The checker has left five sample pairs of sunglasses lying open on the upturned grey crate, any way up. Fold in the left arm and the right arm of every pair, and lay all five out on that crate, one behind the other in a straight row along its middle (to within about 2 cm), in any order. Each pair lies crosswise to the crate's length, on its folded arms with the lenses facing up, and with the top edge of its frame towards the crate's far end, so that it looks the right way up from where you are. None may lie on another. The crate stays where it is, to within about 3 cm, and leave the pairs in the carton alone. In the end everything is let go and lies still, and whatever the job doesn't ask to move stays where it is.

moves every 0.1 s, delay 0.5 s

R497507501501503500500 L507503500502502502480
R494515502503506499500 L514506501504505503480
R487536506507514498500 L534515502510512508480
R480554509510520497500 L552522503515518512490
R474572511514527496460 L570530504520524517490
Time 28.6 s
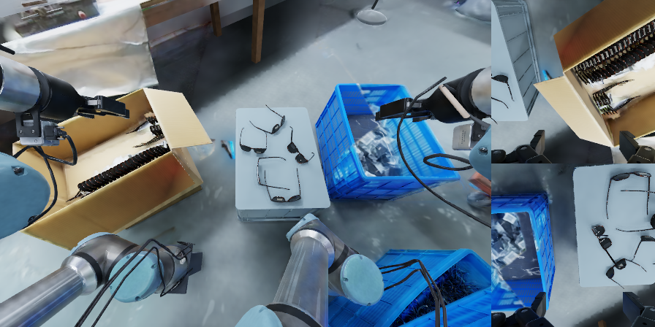C563 R596583327501587549400500502088 L415583329502587550400502501088

R468585513516532496460 L583535505523528519500
R465592514518535496460 L592538505525531521500
R463596514519537496490 L596540505527533522500
R462598513520538496460 L599540505528533522500
R461598512521538495467 L600541504528534522500
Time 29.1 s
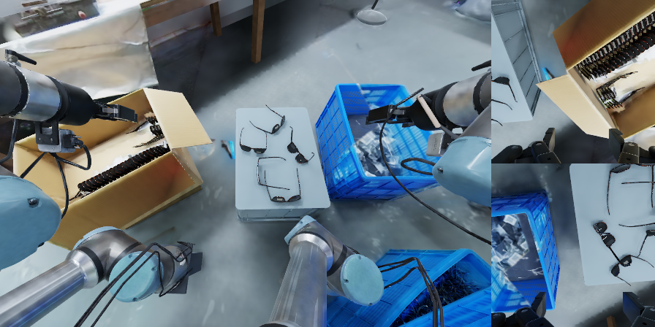C563 R594590328507585552401501512088 L422586329501583555401495509067

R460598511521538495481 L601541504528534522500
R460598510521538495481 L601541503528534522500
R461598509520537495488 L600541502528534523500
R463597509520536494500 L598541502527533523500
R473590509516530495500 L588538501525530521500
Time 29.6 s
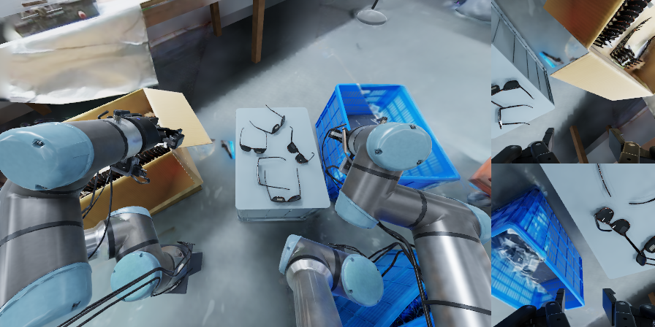C563 R585618334532575558412501547048 L448598331505568574412468535068

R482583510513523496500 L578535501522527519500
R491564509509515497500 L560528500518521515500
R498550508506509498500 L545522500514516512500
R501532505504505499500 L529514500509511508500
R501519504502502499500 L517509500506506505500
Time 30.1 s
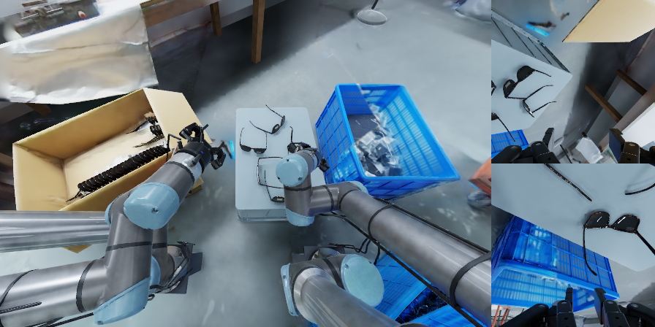C563 R574648337558562553437493577028 L479610333520547586438438549068

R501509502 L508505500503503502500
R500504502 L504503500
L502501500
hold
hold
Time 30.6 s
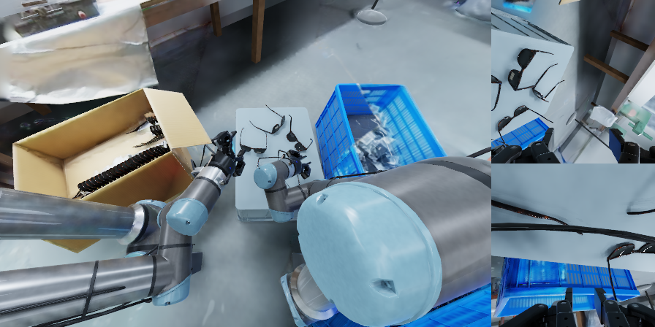C563 R571667340568555549449487585029 L497618334532536588459422547068

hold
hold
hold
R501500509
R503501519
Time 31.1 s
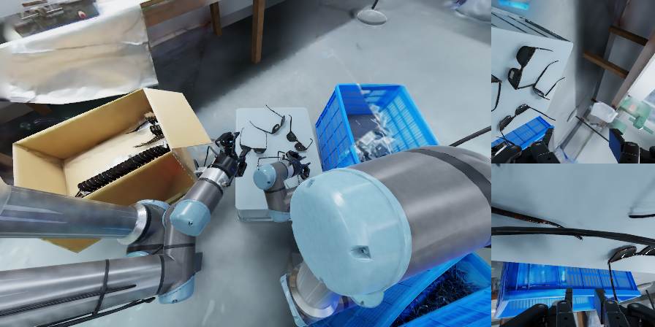C563 R571668340568555549450487585029 L498619334533535588461420546068

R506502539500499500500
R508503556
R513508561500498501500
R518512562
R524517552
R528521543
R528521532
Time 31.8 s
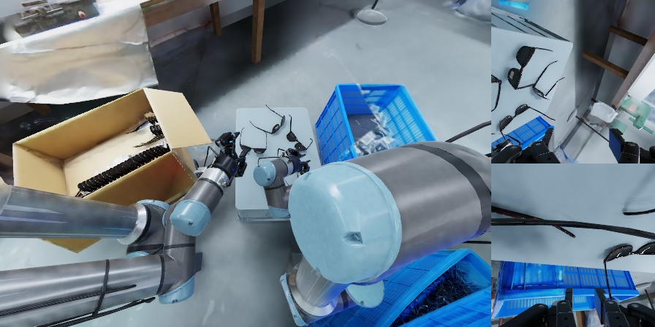C563 R571668345568554549449487585029 L498619334533535588461420546068

R526520524
R519515516500500500490
R513510510500500500491
R507506505500500500471
R504504503500500500471
